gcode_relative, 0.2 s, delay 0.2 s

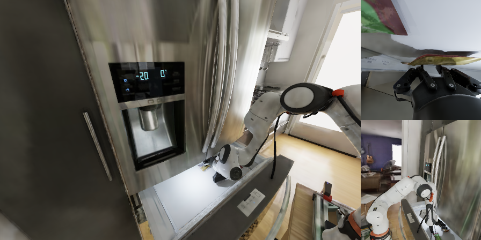R 662 -85 -152, 76 -43 -49, 44 89 -11, 42. Camera 265 549 514, 67 -61 -41, -68 -73 -3

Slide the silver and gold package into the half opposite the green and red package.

G91 G1 X-11.5 Y5.5 Z-0.8 A1.4 B2.2 C-5.1 S42.4
